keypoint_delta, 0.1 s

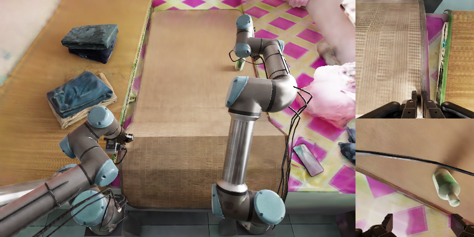R 434 875 1013, 40 88 24, -50 -1 87, 88. L -266 878 434, 0 98 18, -100 -1 2, 9. Camera 1053, -1 84 54, 100 1 0

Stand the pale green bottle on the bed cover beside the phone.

R446521529509496531477497509 L500500500509500500490500500
